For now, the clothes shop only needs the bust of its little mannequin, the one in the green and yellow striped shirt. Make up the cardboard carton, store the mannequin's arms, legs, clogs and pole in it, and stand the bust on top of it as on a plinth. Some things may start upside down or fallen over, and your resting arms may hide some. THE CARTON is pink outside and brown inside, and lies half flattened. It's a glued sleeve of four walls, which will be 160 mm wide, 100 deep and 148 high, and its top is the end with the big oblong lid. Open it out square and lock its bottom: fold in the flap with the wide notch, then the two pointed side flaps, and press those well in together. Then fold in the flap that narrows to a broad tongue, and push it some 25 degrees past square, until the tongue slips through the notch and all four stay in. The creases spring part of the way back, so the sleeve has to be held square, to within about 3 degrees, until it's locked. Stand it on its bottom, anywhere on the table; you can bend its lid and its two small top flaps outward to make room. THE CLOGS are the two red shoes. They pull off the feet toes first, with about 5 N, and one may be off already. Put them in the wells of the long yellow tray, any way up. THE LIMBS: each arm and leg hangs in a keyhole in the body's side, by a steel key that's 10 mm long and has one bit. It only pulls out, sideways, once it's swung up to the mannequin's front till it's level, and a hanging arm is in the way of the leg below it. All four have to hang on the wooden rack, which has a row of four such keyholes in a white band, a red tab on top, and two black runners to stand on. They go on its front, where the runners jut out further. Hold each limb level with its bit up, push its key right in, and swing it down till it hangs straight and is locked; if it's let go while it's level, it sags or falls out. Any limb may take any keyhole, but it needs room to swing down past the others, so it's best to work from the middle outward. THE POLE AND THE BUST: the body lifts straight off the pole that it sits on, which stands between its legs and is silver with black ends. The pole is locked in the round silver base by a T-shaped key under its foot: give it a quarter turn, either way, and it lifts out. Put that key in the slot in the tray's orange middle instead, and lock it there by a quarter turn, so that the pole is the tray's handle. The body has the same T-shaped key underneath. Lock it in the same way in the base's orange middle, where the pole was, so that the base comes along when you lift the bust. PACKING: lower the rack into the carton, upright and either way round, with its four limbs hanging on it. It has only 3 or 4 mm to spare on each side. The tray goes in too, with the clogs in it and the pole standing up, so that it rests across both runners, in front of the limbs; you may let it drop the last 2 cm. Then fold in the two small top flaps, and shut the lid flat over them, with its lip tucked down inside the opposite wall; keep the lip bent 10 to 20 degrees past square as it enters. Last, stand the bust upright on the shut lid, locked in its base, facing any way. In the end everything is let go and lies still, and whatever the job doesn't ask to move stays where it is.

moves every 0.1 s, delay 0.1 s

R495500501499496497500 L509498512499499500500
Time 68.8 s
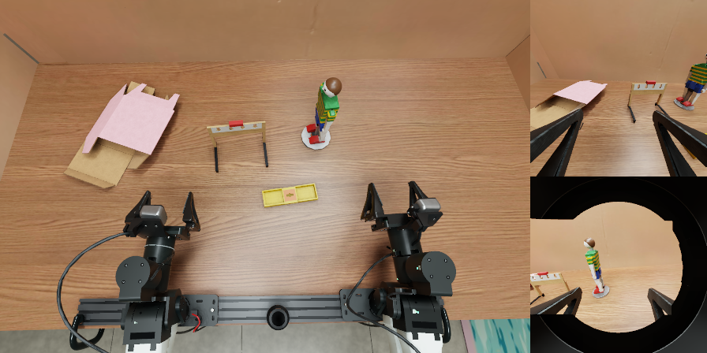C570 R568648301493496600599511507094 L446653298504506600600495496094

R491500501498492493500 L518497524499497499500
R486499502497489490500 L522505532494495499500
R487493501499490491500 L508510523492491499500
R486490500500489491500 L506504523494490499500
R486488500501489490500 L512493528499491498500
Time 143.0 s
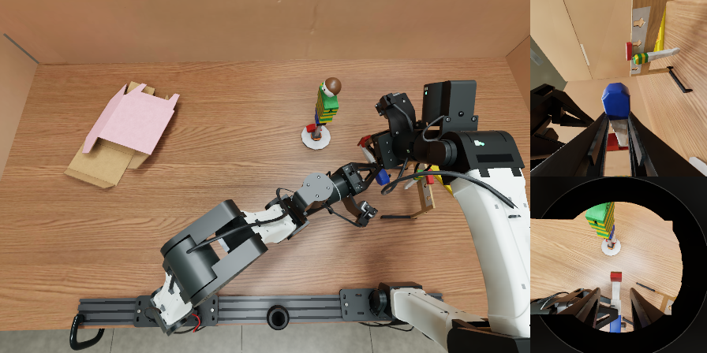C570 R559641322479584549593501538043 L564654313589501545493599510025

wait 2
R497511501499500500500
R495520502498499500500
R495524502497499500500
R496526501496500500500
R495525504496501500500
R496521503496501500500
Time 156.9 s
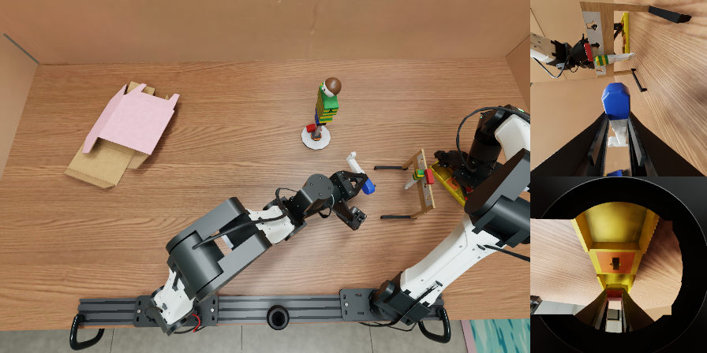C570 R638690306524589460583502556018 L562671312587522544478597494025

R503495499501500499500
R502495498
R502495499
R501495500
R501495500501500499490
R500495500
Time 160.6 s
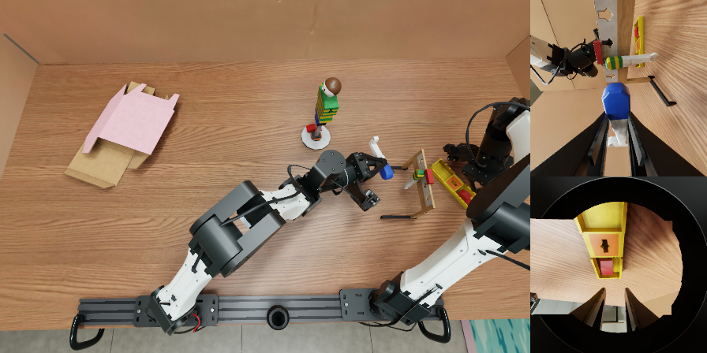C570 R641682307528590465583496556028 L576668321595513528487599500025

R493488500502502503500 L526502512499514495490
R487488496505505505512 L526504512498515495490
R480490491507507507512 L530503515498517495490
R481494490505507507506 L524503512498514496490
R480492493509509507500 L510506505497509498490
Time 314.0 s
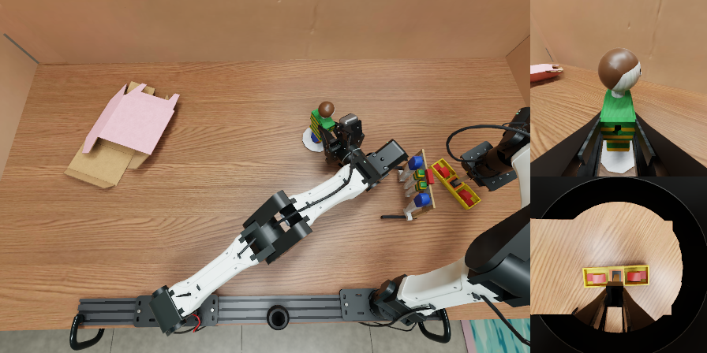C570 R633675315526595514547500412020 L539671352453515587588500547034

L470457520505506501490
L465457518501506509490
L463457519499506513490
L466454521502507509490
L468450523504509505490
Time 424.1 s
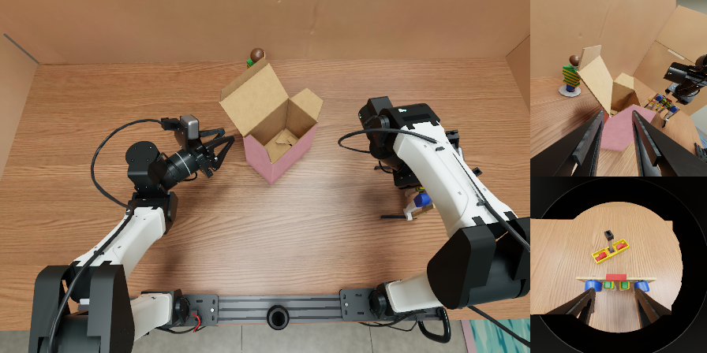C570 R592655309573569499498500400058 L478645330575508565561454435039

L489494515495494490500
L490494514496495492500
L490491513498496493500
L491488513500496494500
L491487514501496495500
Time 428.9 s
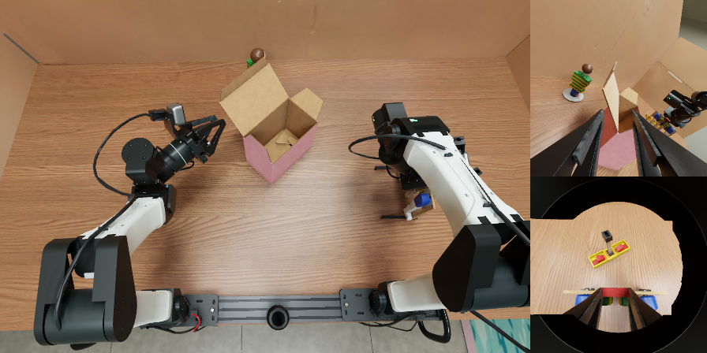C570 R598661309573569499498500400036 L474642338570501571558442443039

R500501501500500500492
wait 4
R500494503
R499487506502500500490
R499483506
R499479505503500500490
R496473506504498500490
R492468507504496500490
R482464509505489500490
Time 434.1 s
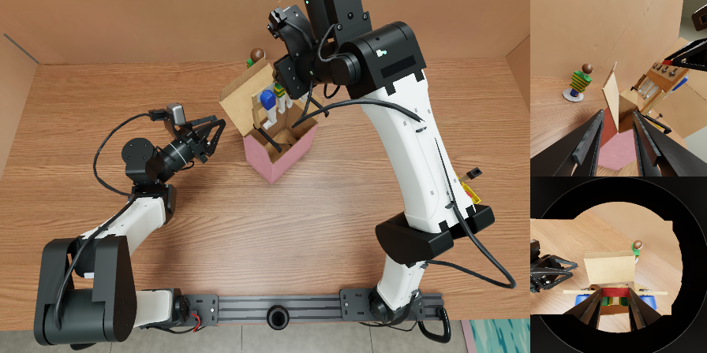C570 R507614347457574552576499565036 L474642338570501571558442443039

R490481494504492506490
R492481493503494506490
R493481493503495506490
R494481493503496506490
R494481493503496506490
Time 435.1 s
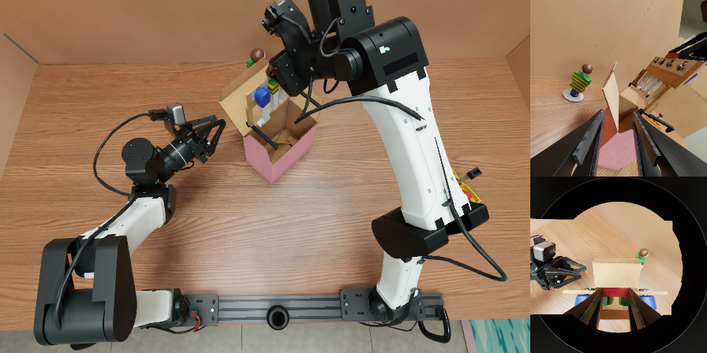C570 R504610346449570550571501571036 L474642338570501571558442443039

R501496498
R501496498
R501496498
R502497498
R501498499
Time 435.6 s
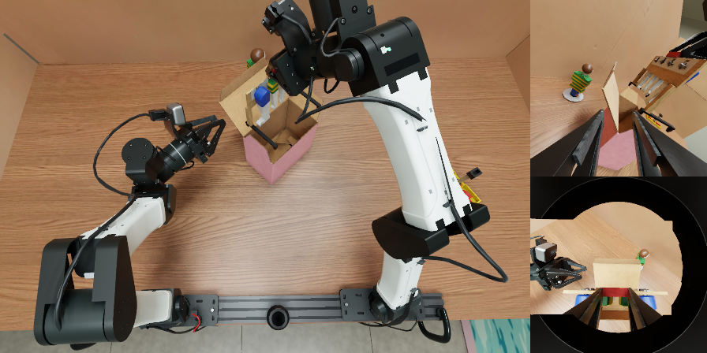C570 R504609346449570550570500571036 L474642338570501571558442443039

hold
hold
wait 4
R500504501
R500507501
R500511501
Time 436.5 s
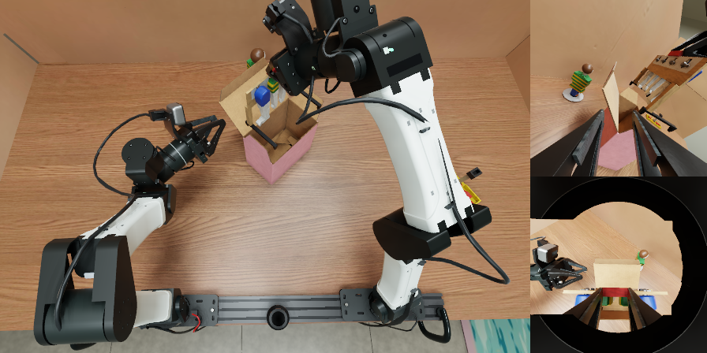C570 R504609346449569551571500571036 L474642338570501571558442443039

R501512499
R501511499500500499490
R501510499
R501510499
R501511499
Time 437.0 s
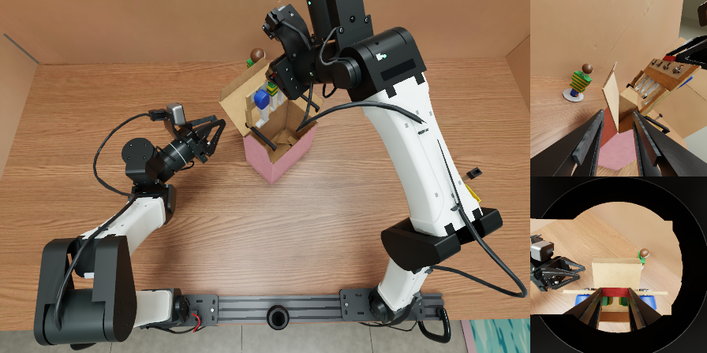C570 R504613346449569551571500571036 L474642338570501571558442443039

R500512499
R500512499
R500511499501500498490
R500511499
R500511498
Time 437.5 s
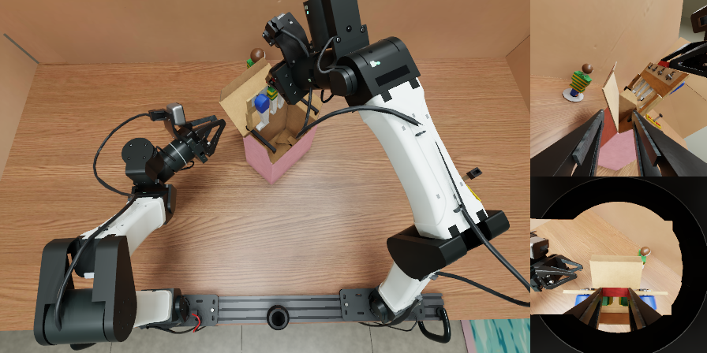C570 R504616346449569552571500570036 L474642338570501571558442443039

R500511498
R500512498
R500512498
R500512498
R499511498
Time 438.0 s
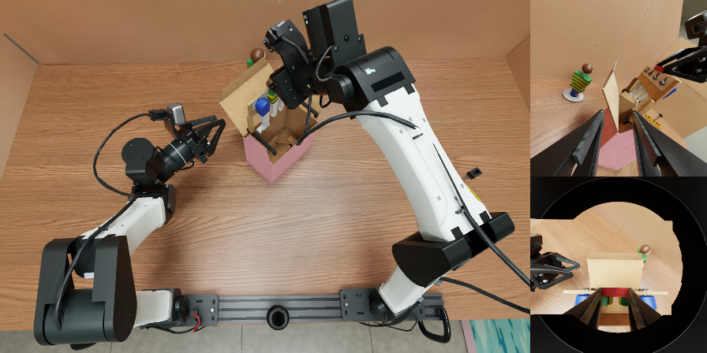C570 R504620346450569552571500570036 L474642338570501571558442443039

R499508498
R500506498
R500504498
R500502499
R499502498
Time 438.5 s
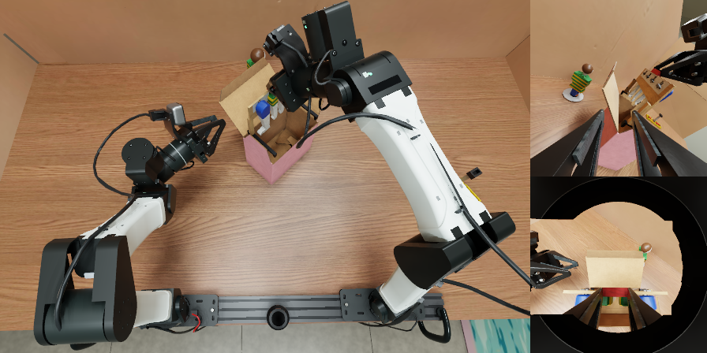C570 R504622346450569552571500570036 L474642338570501571558442443039

R499503498
R500503499
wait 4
R497500498
R496501497
R496504497
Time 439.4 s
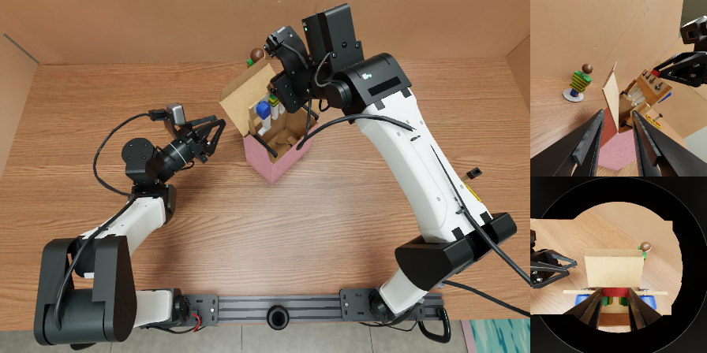C570 R505622346450569552572499570036 L474642338570501571558442443039

R496506498500498500490
R497509498
R497511499
R498511498
R498510498
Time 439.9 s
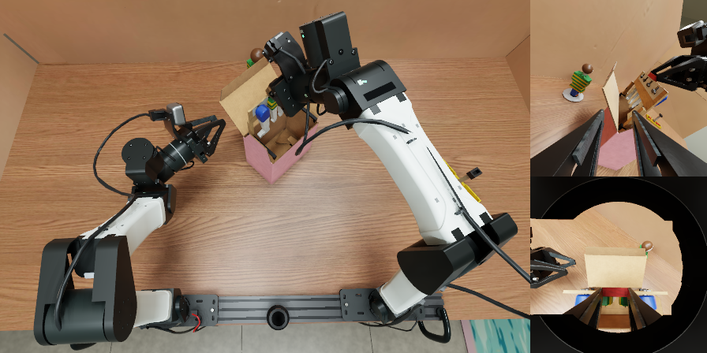C570 R504626346450569552571498570036 L474642338570501571558442443039

R498507498
R498506498
R498506498
R498506498
R498504498
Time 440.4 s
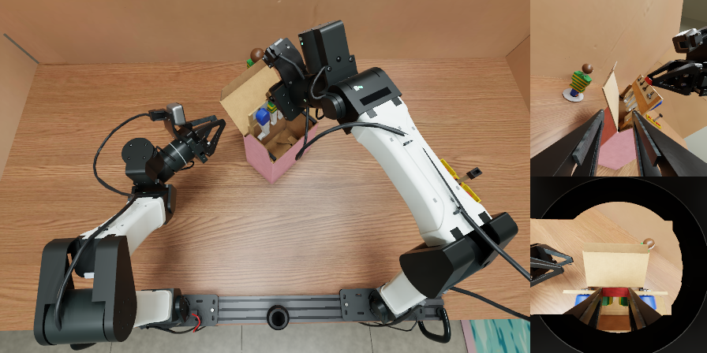C570 R504629346450569552571498570036 L474642338570501571558442443039

R498502498
R497500499
R497500499
R497500499
R497500499
R498500499
R498500499
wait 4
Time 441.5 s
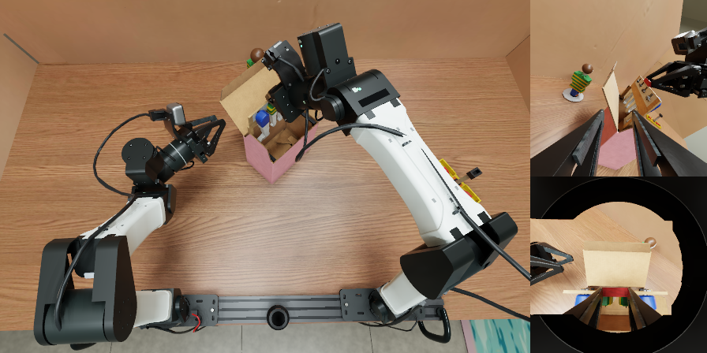C570 R504629346450569552571499571036 L474642338570501571558442443039

hold
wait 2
R500510500
R500520500
R501529498
R501532498
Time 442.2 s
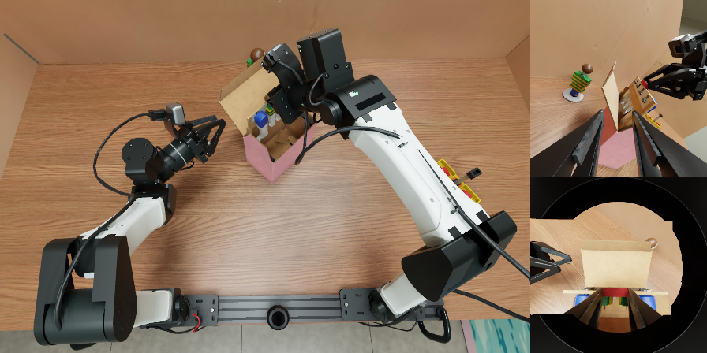C570 R503634346449568552571498571036 L474642338570501571558442443039

R502530498
R502528497
R502529497
R502531498499501499490
R502532498497501498490
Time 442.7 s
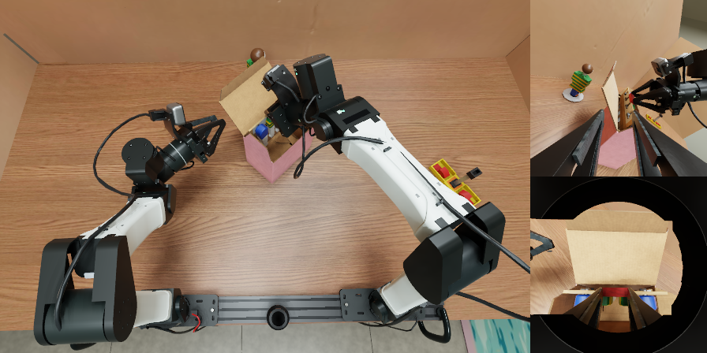C570 R503647346449569552570498571036 L474642338570501571558442443039

R502530498496501498490
R502528500497501498490
R501528501496501498490
R502526500496501497490
R502525501496501498490
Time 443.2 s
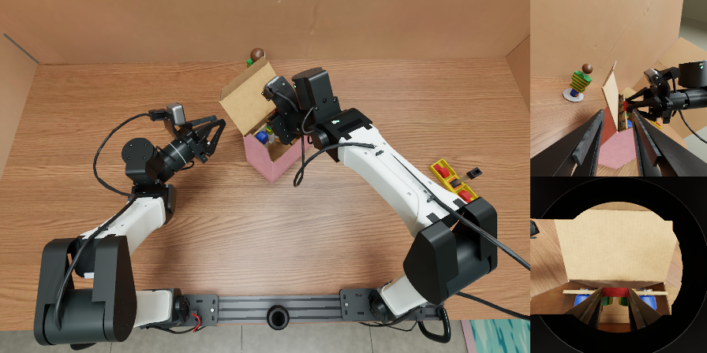C570 R503653346449569552570499571036 L474642338570501571558442443039

R502527501496501498490
R502529500496501497490
R502528500495501497490
R502521500497501498490
R502515500499501499490
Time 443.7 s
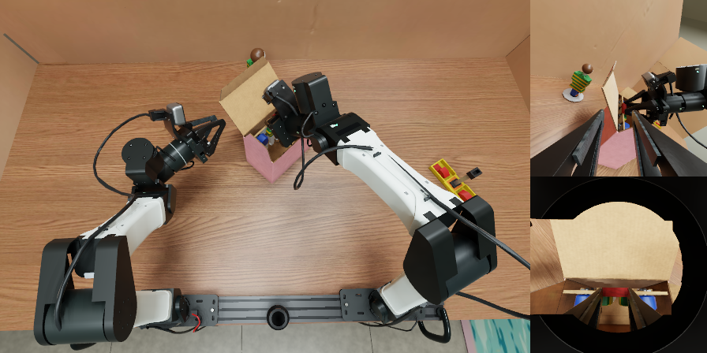C570 R503655346449568552570498571036 L474642338570501571558442443039

R502515500
R502513499
R502510500
R502509500
R502510500
R502509500
R502509500
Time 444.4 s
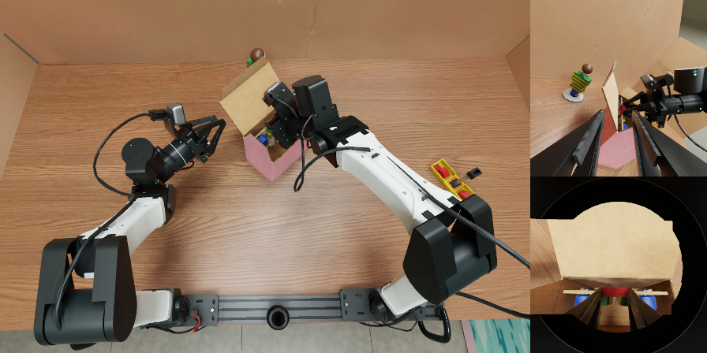C570 R503657345449568552570498571036 L474642338570501571558442443039

R502508501
R501507501
R501506502
R501506502
R501505501
R501503501
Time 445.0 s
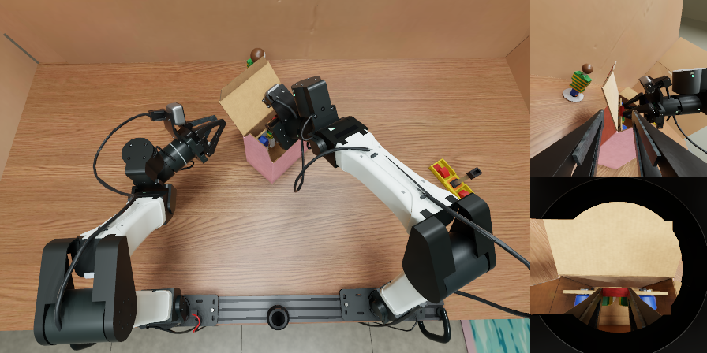C570 R504659345450569552571498571036 L474642338570501571558442443039

hold
hold
R500500500500500500518
R500500500500500500518
R500501500500500500511
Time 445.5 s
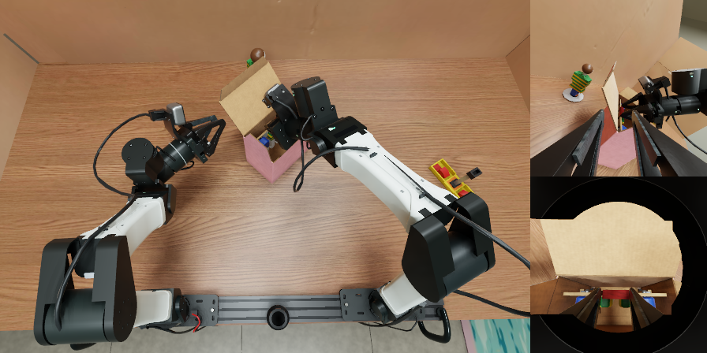C570 R504659346450569552571498571052 L474642338570501571558442443039

hold
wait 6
R503492495
R505484491501500501500
R508480489
R510474488503500502500
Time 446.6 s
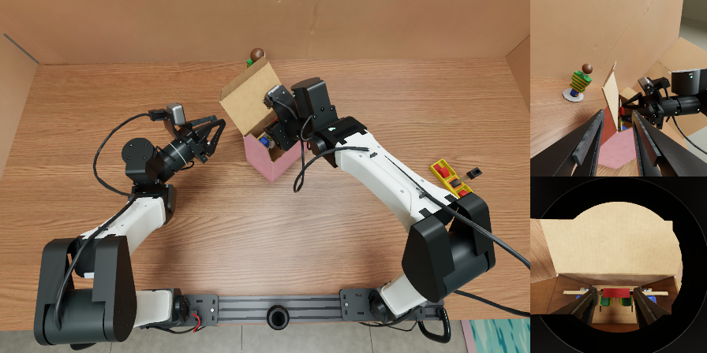C570 R504659344450570551571498571052 L474642338570501571558442443039

R514470486502501502500
R518469483
R529470486500509502500
R539472490499517502500
R533479495500516502500
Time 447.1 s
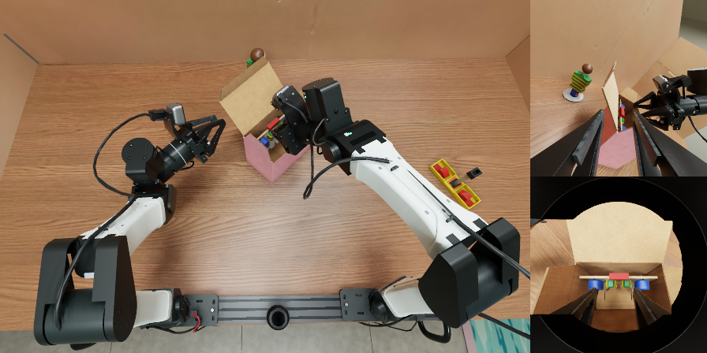C570 R511651338453570553574499567052 L474642338570501571558442443039

R536482496499519502500
R541485494496522502500
R549484492496526502500
R552482493497527503500
R538485495499520503500
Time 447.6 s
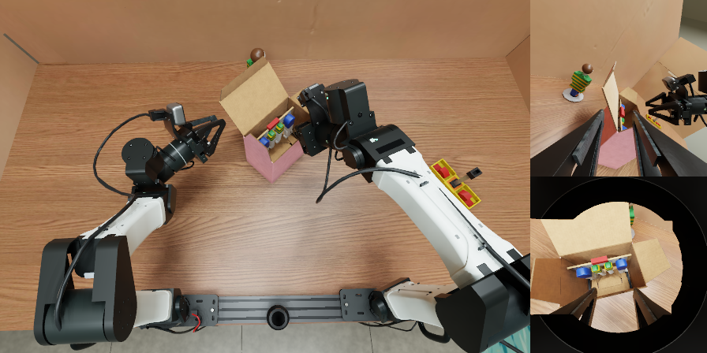C570 R525647335467574559588503547052 L474642338570501571558442443039

R538489495499520503500
R541493492497522502500
R537493492497519502500
R539491493499520502500
R543493491498521502500
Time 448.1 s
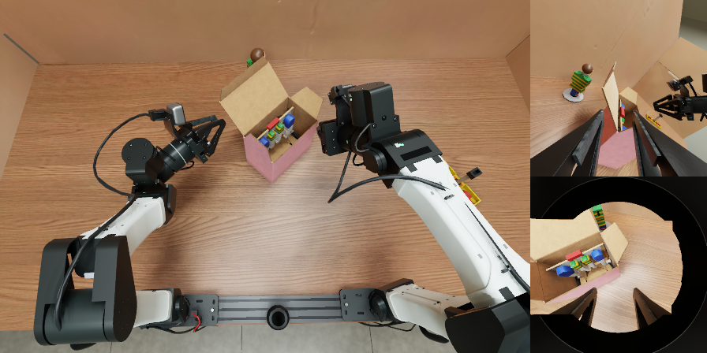C570 R538646334479576562597506526052 L474642338570501571558442443039

R537495491499518501500
R539495492499519502500
R542497490498520502500
R539497490498518501500
R539497490499518501500
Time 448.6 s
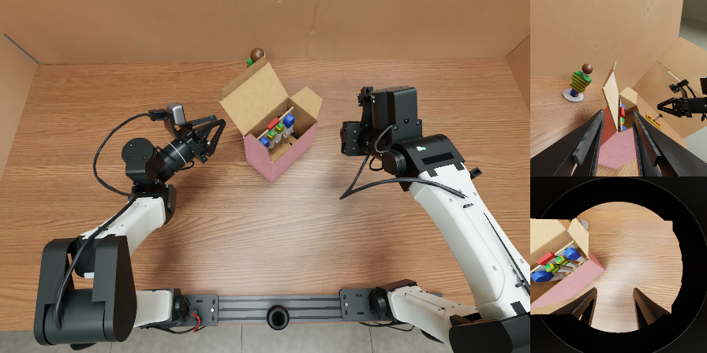C570 R553647331493579561600507503052 L474642338570501571558442443039

R542499489499520501500
R539500489499518501500
R540500488498519501500
R542501487498519501500
R539500488499518501500
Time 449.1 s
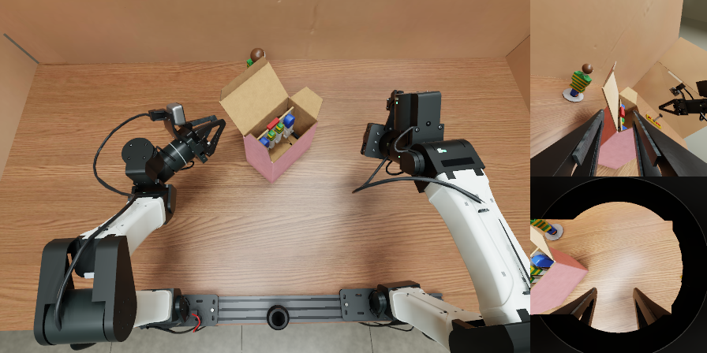C570 R567649328505582557598508481052 L474642338570501571558442443039

R539504488498518501492
R540508488496518501492
R540510488495518500500
R541511488495518500500
R543514487494519500500
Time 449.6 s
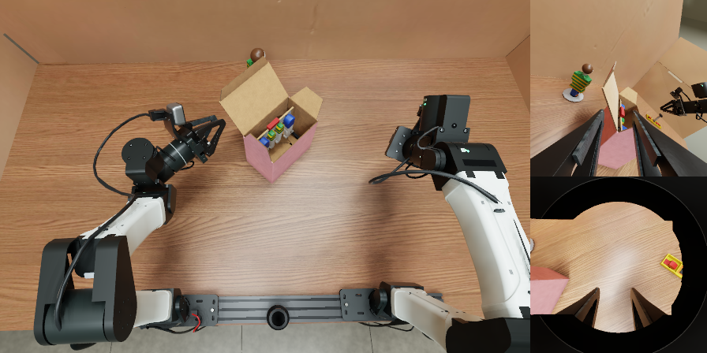C570 R582652325516584552591507460045 L474642338570501571558442443039

R540513487495518500500
R541507490497518500500
R543501492499518500500
R542497495499518500500
R542497494499518500500
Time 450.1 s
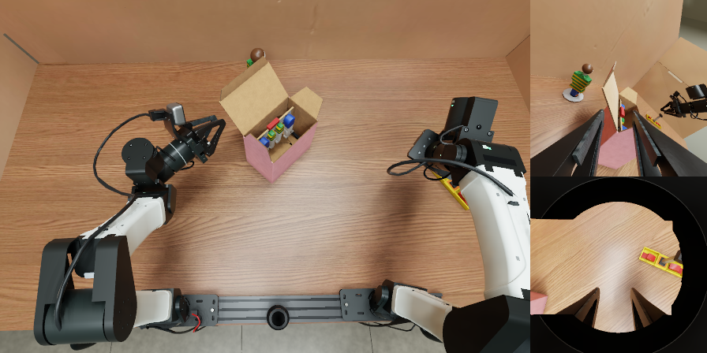C570 R598657321526587542580505440045 L474642338570501571558442443039

R544497494500518499500
R544499493499518499500
R544500493499518499500
R544499493499518499500
R542499492499517499500
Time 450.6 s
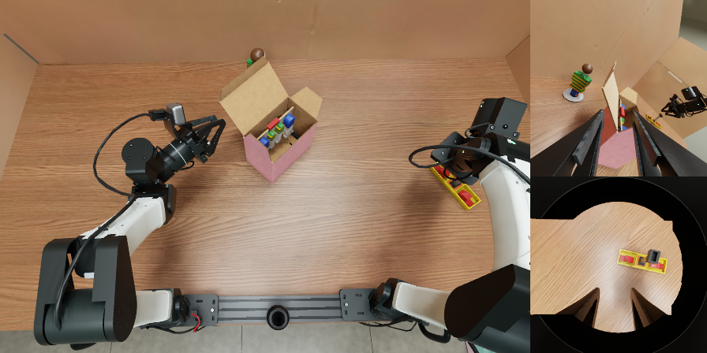C570 R614660318533589532565503424045 L474642338570501571558442443039

R531496495500512498500
R525498495499510499500
R522499496499509499500
R523501495499509500500
R520500495499508500500
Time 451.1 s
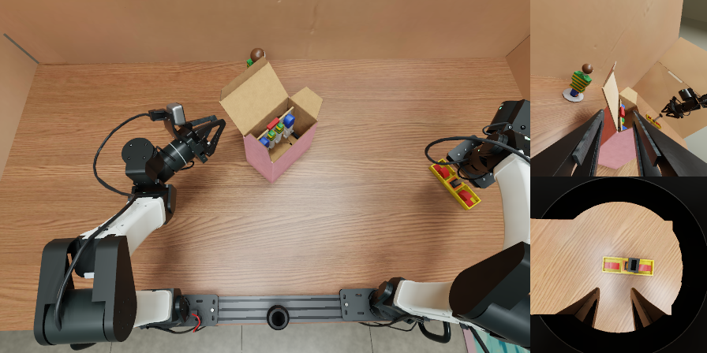C570 R622664315535590525556501417045 L474642338570501571558442443039

R518498497500507499500
R516496498501506499500
R515496498501506499500
R515496499501505499500
R515496500501505499500
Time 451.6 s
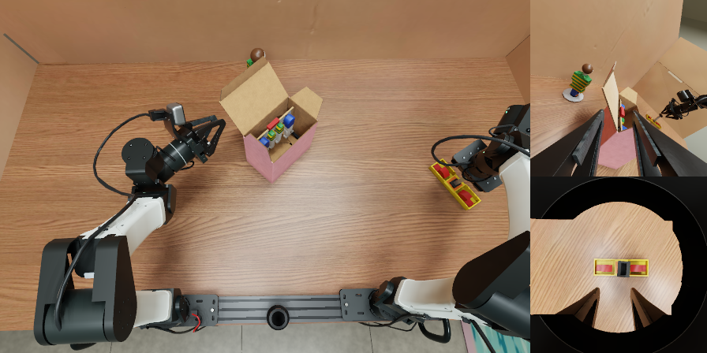C570 R626666314534592521552500414045 L474642338570501571558442443039

R514495500501505499500
R512493501501504498500
R510492502502504498500
R510491502502503498500
R509491502502503498500
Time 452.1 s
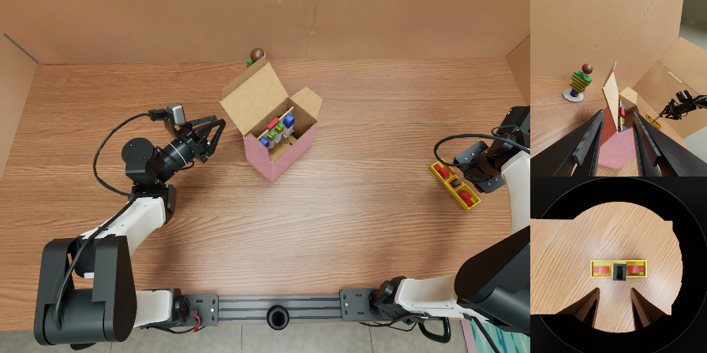C570 R627667313534592519550500413045 L474642338570501571558442443039

R509491502502503498500
R509491502502503498500
R507493500501503498500
R504497499
R502499499
hold
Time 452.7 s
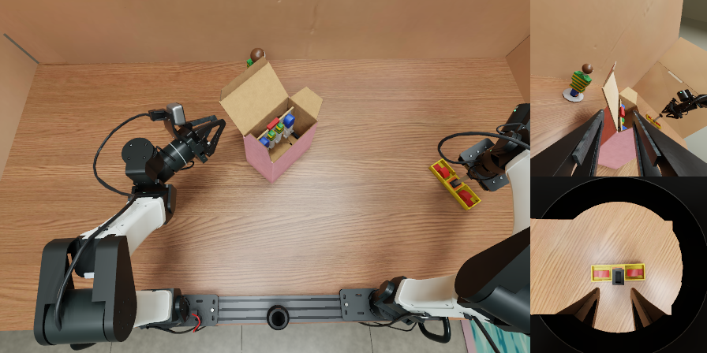C570 R629665314537591520548500412045 L474642338570501571558442443039

hold
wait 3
R499511500499498502500
R498520500499497503500
R497526499498496504500
R494523497497496504500
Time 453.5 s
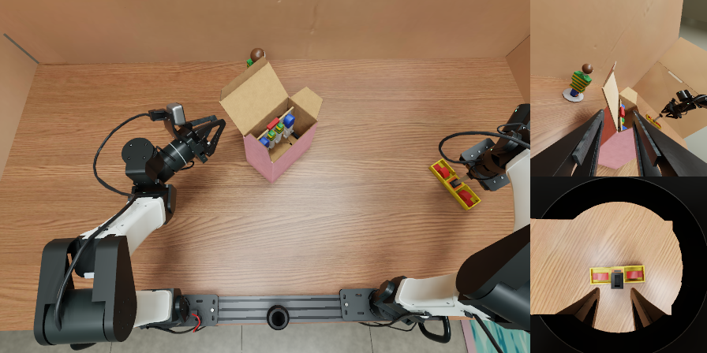C570 R631667314537591520547500412045 L474642338570501571558442443039

R494523498498496505500
R496521500499497504500
R496521499499497504500
R497516498499497503500
R499511499499498502500
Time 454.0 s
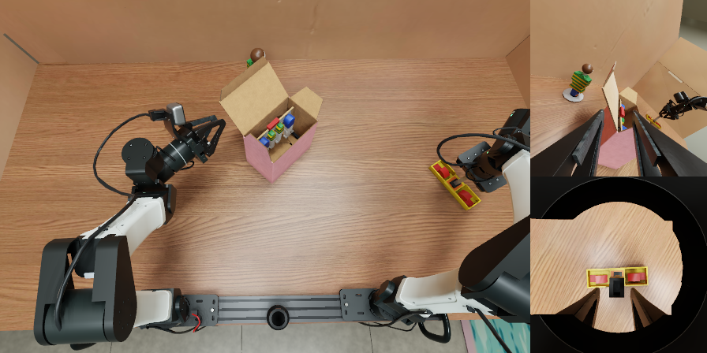C570 R632672315535592519547501412045 L474642338570501571558442443039

R500507500500499501500
R501506501500499500500
R504503502501500499500
R503503502
R502503501
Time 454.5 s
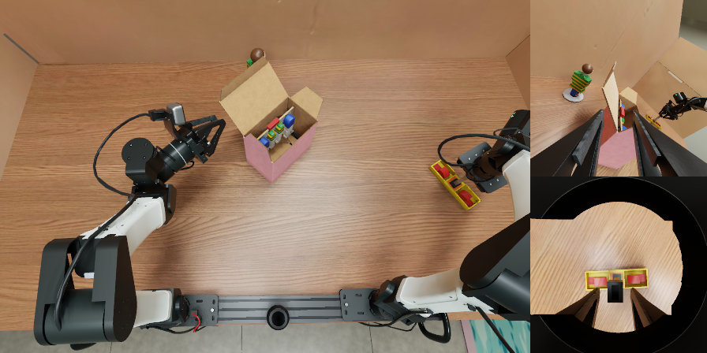C570 R633673315536591519546501411045 L474642338570501571558442443039

R501502501
hold
hold
hold
hold
hold
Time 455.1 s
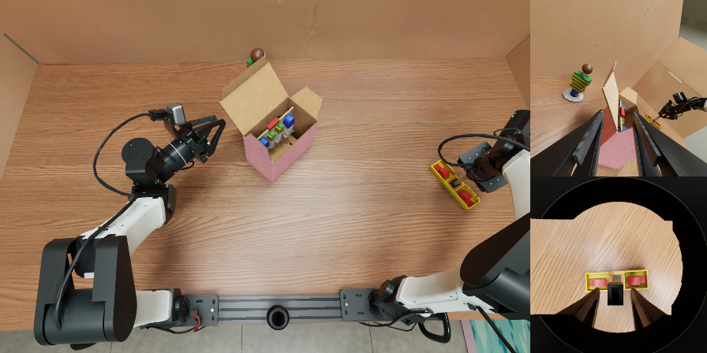C570 R634673315536591520546501411045 L474642338570501571558442443039

R499502499
R499502499
R499502499
R499502499
R499502499
R499502499
R499502499
R499502499
R499502499
R499502499
hold
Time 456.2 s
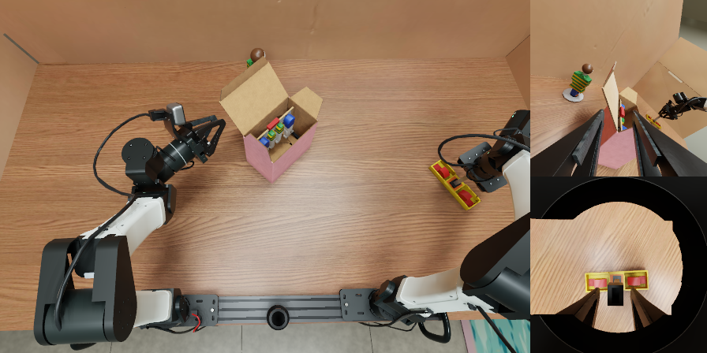C570 R634673315536591520547501412045 L474642338570501571558442443039

hold
hold
R500500500500500500468
R500500500500500500468
R500500500500500500485
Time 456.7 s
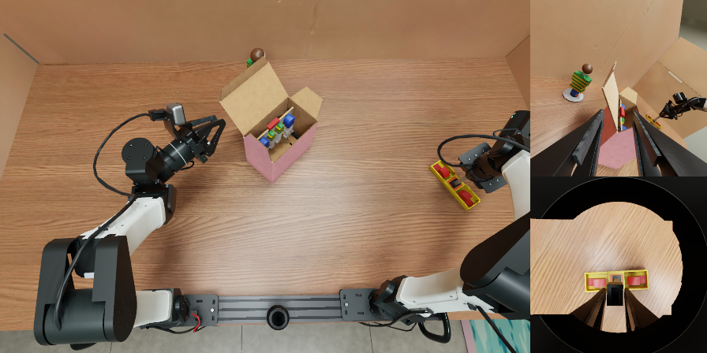C570 R634673315536591520547501412019 L474642338570501571558442443039

R500500500500500500494
R500500500500500500494
R500500500500500500494
R500500500500500500504
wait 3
R502488503502500499500
R504476506504500497500
R504469505505500497500
R504462506506500496500
R499456509507498496500
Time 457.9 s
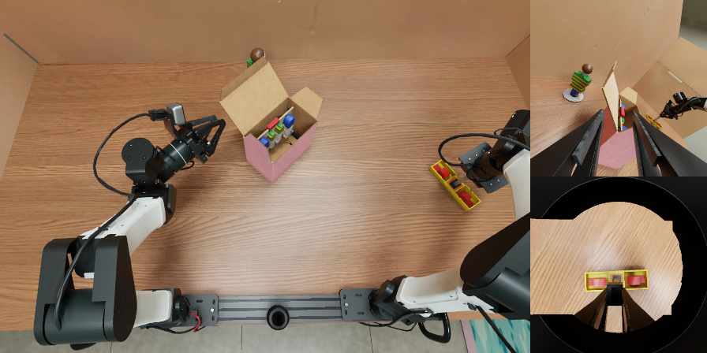C570 R633672315535592518547500412019 L474642338570501571558442443039

R495450511507496496500
R481455510506491496500
R468462509505486497500
R464470508504485498500
R461473508504483499500
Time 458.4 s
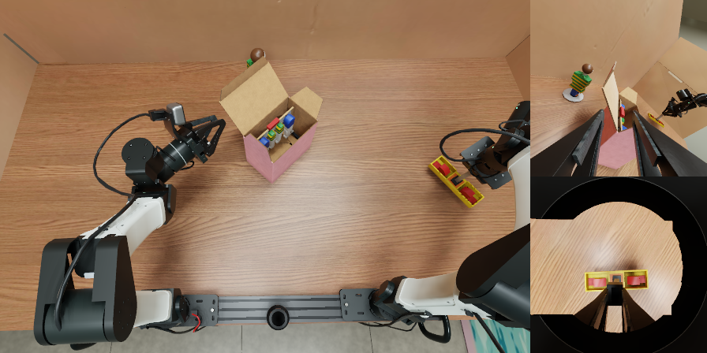C570 R627663316534591522555499417019 L474642338570501571558442443039

R458474507503482500500
R459473508503482500500
R455461514507479498500
R450449518509477497500
R448448518509476498500
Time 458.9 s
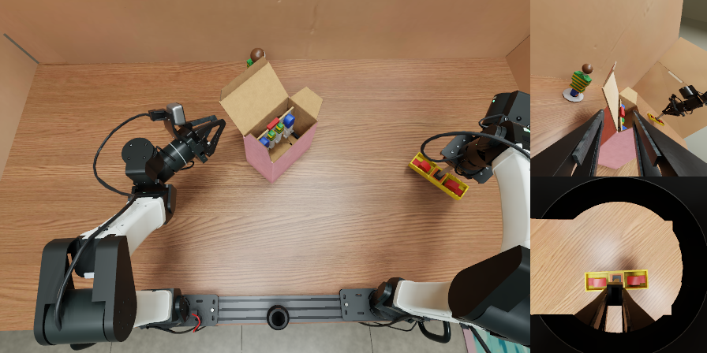C570 R610658318528592527573498432019 L474642338570501571558442443039

R453449517510478498500
R459456513509481499500
R458459510508481500500
R457458510508481500500
R458458510508481500500
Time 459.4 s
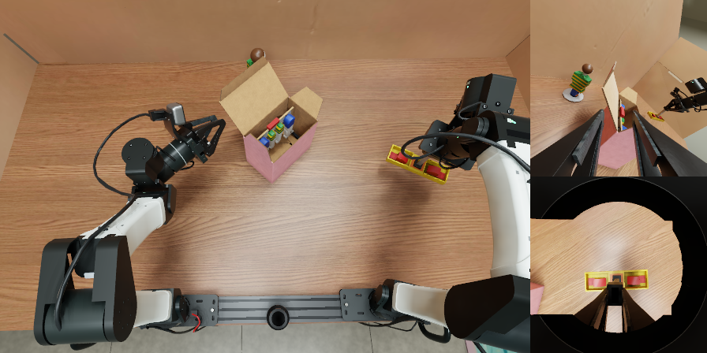C570 R594649322520592535588499453019 L474642338570501571558442443039

R456461510507481500500
R454465511505480501500
R459470510505482501500
R459471510505482502500
R457473508503481502500
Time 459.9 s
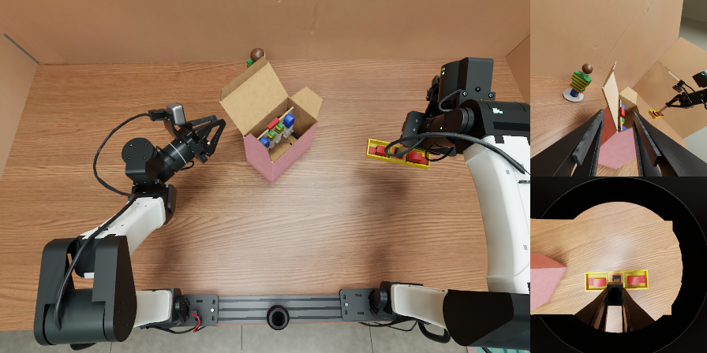C570 R579641325512591539597499474019 L474642338570501571558442443039

R458473508503482502500
R456472508504481502500
R455472506504480502500
R459474505504481502500
R457475504504480502500
